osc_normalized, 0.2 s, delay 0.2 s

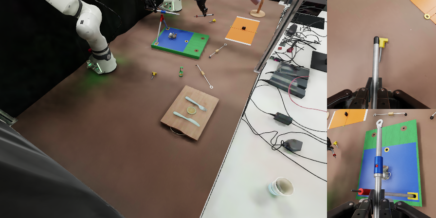R 169 -90 278, 38 42 -83, 19 -91 -37, 12. L 371 407 79, 30 29 -91, 80 -60 7, 12. Camera 880 -1118 845, -31 47 -83, 85 52 -2

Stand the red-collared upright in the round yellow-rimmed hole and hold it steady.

[0.000, 0.000, 0.000, 0.000, 0.000, 0.000, 1.00, 0.011, -0.323, 0.125, -0.311, 0.057, 0.100, 1.00]
